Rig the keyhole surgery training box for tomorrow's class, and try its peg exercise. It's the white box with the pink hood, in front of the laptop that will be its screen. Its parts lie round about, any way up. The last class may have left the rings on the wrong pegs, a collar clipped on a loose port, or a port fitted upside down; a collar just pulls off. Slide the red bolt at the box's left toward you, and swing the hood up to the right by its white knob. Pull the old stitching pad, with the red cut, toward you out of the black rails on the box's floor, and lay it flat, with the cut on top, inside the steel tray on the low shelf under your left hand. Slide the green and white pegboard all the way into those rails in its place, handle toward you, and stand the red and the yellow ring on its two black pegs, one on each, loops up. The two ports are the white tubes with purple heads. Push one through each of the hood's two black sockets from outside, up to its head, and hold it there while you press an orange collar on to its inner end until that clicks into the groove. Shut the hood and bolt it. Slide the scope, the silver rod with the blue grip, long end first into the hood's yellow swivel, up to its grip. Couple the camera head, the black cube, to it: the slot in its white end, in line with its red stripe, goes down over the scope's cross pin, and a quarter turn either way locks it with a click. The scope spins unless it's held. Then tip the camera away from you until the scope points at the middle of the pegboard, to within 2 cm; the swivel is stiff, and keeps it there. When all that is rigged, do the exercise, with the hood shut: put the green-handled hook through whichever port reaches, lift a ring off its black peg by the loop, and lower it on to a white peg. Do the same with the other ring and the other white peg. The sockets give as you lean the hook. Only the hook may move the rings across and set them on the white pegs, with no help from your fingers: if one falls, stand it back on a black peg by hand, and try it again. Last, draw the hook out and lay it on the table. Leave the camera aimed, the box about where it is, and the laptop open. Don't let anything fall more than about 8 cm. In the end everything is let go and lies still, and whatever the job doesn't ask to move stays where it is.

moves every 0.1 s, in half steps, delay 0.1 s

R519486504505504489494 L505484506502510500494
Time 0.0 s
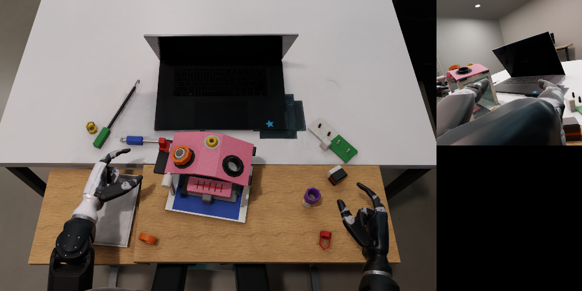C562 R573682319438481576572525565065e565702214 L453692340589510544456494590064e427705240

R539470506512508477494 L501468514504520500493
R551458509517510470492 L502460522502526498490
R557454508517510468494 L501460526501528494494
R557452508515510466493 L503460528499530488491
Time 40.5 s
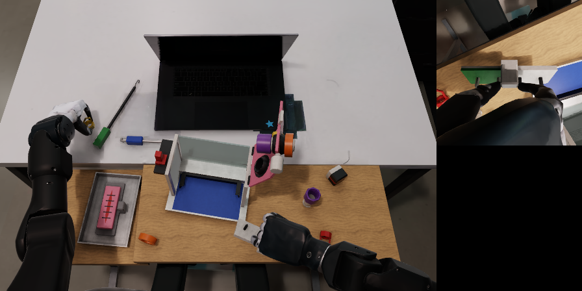C562 R526698297492595532407482531021e610658255 L415711379526596502484502599024e425668292

R428506487517484492490
R427506489516488494490
R425512494519492488490
R413514491519492490490
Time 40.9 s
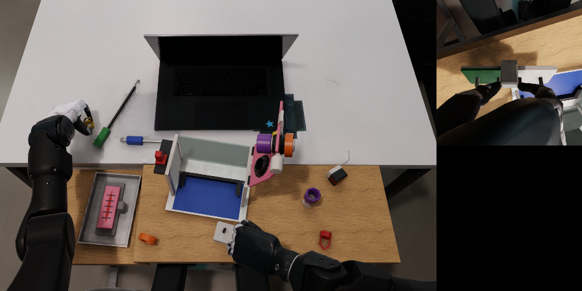C562 R516701297498590543404487524021e601664261 L415711379526596502484502599024e425668292

R404512488517494492490
R410514489515500490490
R418512488513500491490
R432510487510498495490
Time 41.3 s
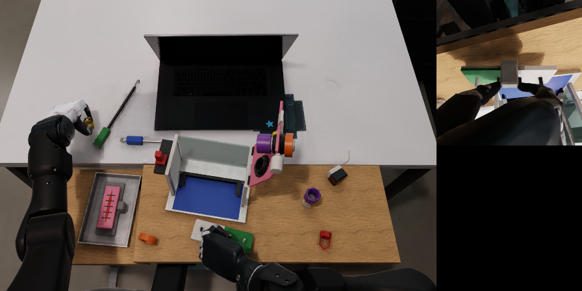C562 R502703297507584554403493523021e585674267 L415711379526596502484502599024e425668292

R447512491508502495490
R459514494505504493490e441518510
R463514492503504494490e447514509
R467510493505502493490
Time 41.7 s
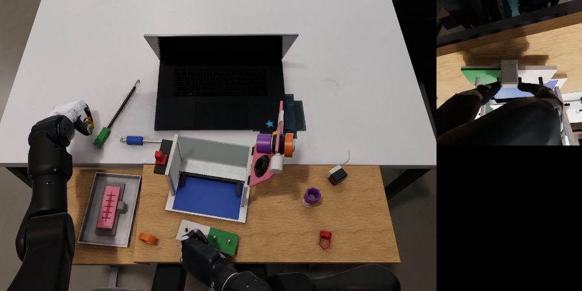C562 R494706296512581558403497525021e573678269 L415711379526596502484502599024e425668292

R472504499506502495490
R476504498504502498490
R480504498504502498490
R482506498504502496490
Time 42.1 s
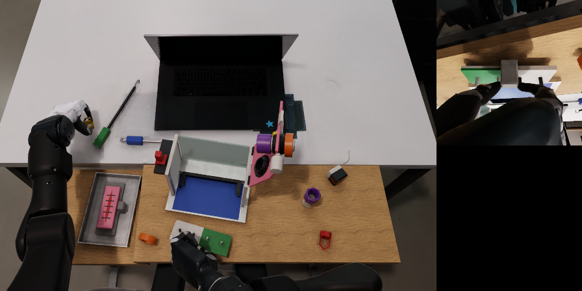C562 R490707297516578560404498528021e566680270 L415711379526596502484502599024e425668292

R481508496504502496490
R486504497
R491502495
R498502496
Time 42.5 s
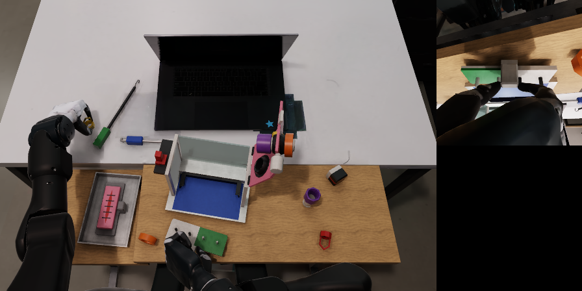C562 R488707297518577562404500529021e563681270 L415711379526596502484502599024e425668292

hold
R498502496
hold
hold
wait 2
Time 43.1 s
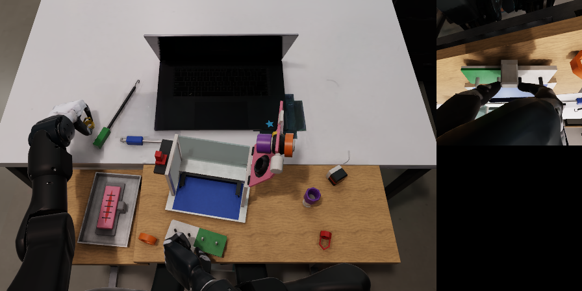C562 R487708296518577562404500529021e562681270 L415711379526596502484502599024e425668292

hold
R500506502
R502512504502500500490
R502514504
R502516502502500498490
R502516504
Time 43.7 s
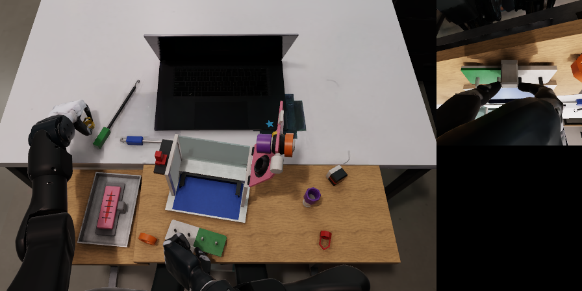C562 R487710297519575563404500529021e562682269 L415711379526596502484502599024e425668292

R502516502502498500490
R502508502
R504506500
R504504500
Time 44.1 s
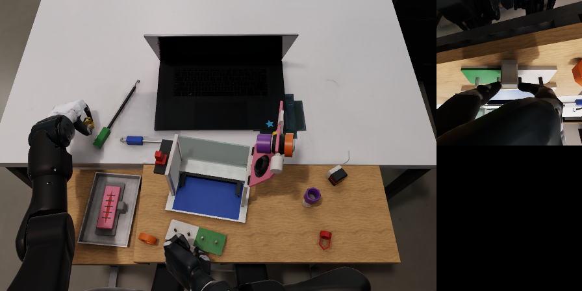C562 R487711297518574564404500528021e563683268 L415711379526596502484502599024e425668292

R504504500
R504504500
R504504500
R504504500
R502504500
R502502500
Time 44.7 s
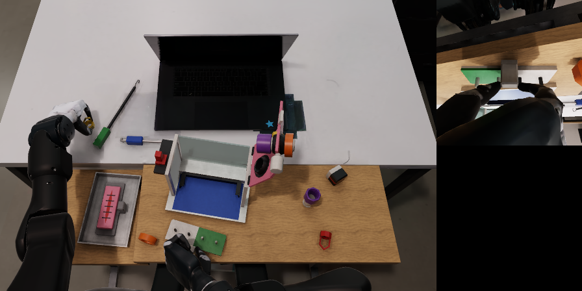C562 R487711297518574564404499527021e563683268 L415711379526596502484502599024e425668292

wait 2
R502502502500502498522
R502502502500502500522
R502502502500502500515
R496496498
R494494499
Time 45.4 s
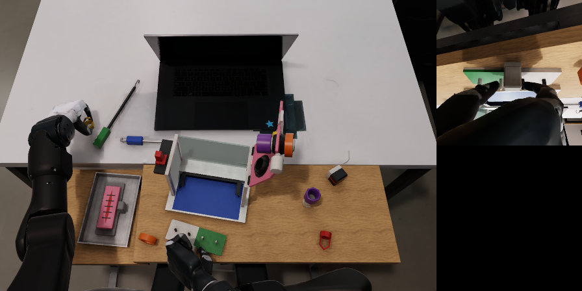C562 R488712298520574564404501529032e563683268 L415711379526596502484502599024e425668292

R496496500
R498496500
R497474492
R494448484
R516446502505504512500
R540456522508508523500
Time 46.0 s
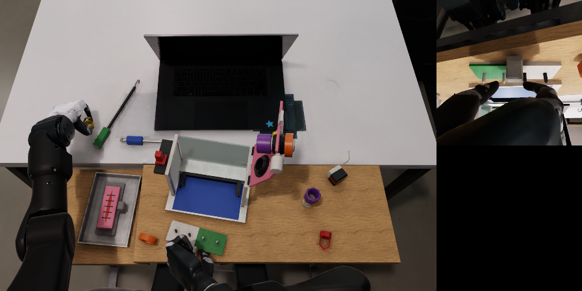C562 R489707296520575563405500530032e564682269 L415711379526596502484502599024e425668292

R553480527506512518500
R567498521505512512505e572510455
R572504517506510516505e581512442
R584512514504510516500
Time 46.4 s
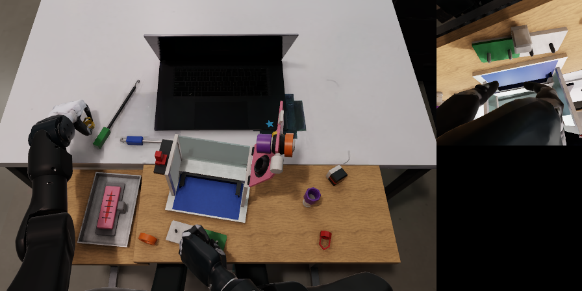C562 R496701300512573567407485534034e574682265 L415711379526596502484502599024e425668292

R592516511505510508500
R591512509508508503500
R589512505510508503500
R591514503510506499506e576482436
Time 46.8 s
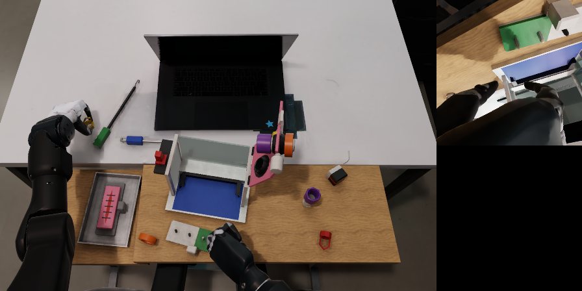C562 R512702303509569571410474536034e591680254 L415711379526596502484502599024e425668292

R590514499510504495506
R590514499512504495500
R590512495511502491500
R592514493511500487500
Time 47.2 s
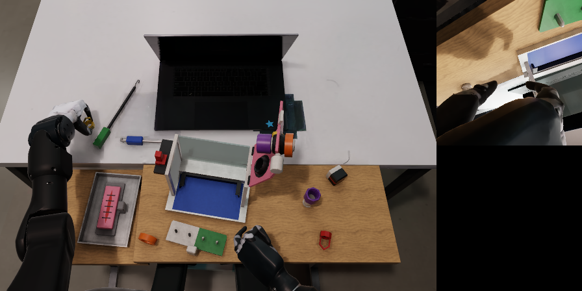C562 R525703303510564577410472535038e602676245 L415711379526596502484502599024e425668292

R590512493511500485500
R590514491508500483500
R587514489508496479500
R587514489508496479500e543460447
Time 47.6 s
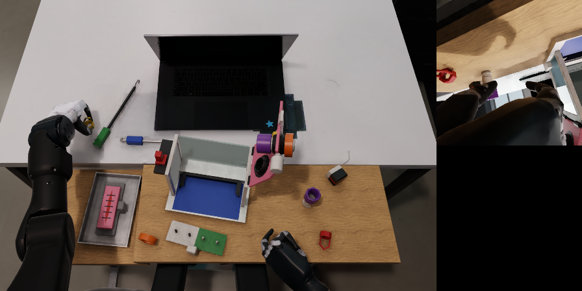C562 R542704302514555582407479530038e613668236 L415711379526596502484502599024e425668292

R585518489506496477500e537464448
R579522488502498480500
R567522489500498482500
R552514493501498486500
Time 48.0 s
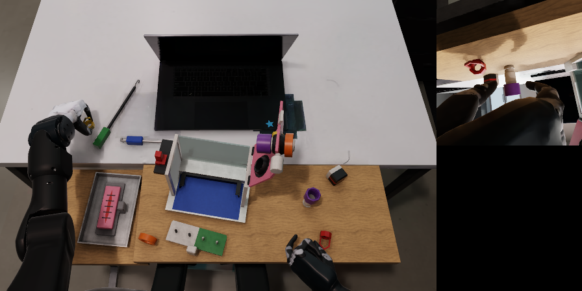C562 R556707300518551584404490526038e619661229 L415711379526596502484502599024e425668292

R538514496499498488500
R530514497499498492500e506496479
R524514498499500494500e502502478
R522516496497502494500
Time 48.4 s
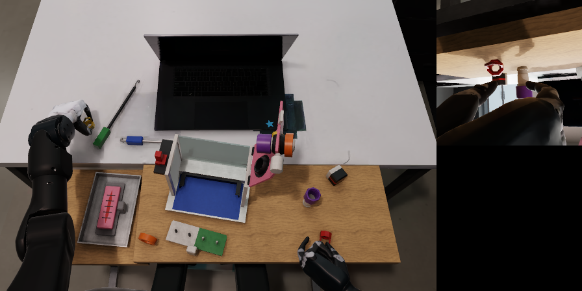C562 R561709300519550585403494525038e621659227 L415711379526596502484502599024e425668292

R518516494497500494500
R516512498497498494500
R516510498
R516508500498500496500e501502488
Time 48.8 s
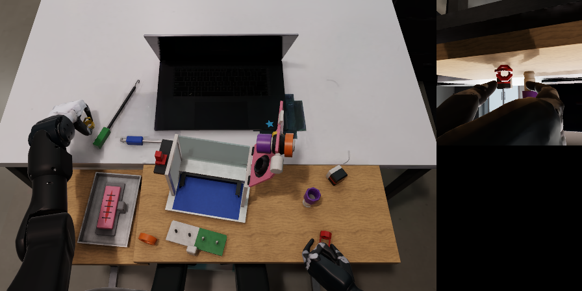C562 R564712299520551584403498525038e621659225 L415711379526596502484502599024e425668292

R512506501e499506486
R506504497
R502506496
R500504498
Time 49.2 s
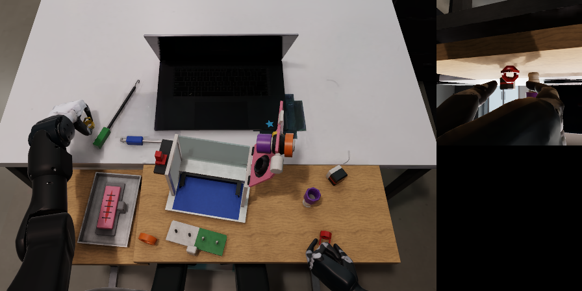C562 R566712299521551584403499525038e621659224 L415711379526596502484502599024e425668292

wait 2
R501508512
R504516524
R505520532
R503514534
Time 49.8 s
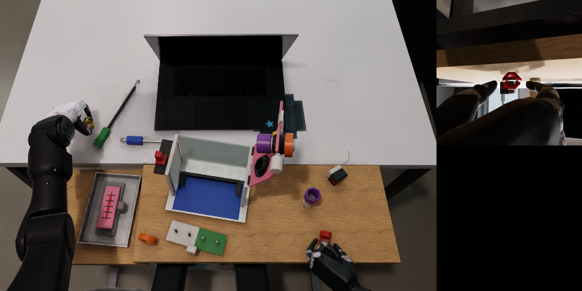C562 R566715301521552583403500525038e620660224 L415711379526596502484502599024e425668292

R499506526
R497498514504500502460e492512501
R497496506502500502460e496508496
R498498502500502500481
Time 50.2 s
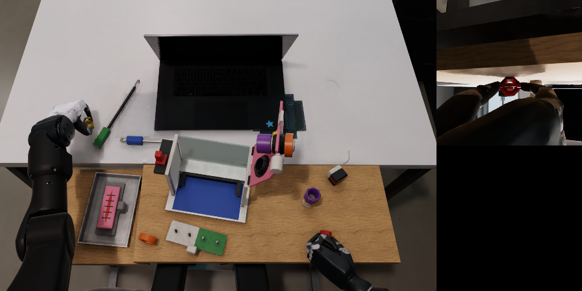C562 R567716305521551584403499525024e619662226 L415711379526596502484502599024e425668292

R498502498500500500481
R500500500500500500481
R500478500
R500456500
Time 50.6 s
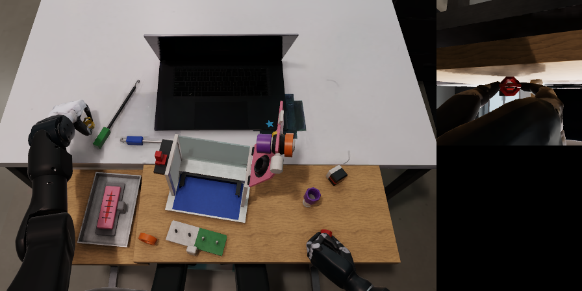C562 R566716305521551583403499525024e619662226 L415711379526596502484502599024e425668292

R500462502
R507478505
R504494504
R504498502
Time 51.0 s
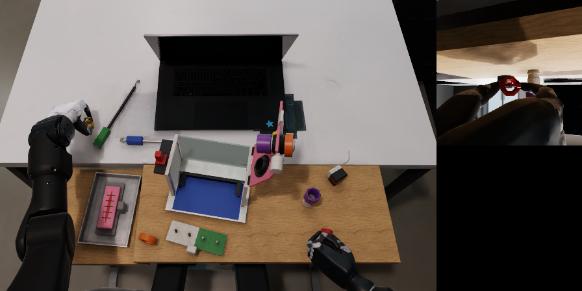C562 R566711305521551584403499525024e620660226 L415711379526596502484502599024e425668292

R502498502
R502498504
hold
hold
hold
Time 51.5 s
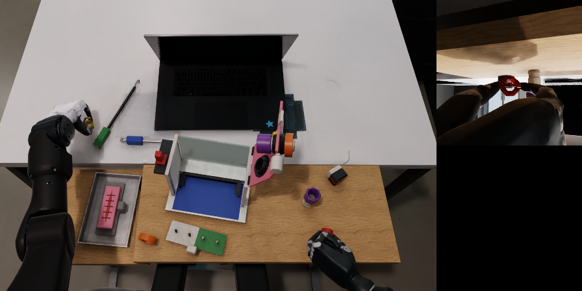C562 R566711305521551583403499525024e620660226 L415711379526596502484502599024e425668292

hold
R474498505493504515490
R448494507489508527490
R427490511487508533490
R419490512485506534490
R417490510483504534490
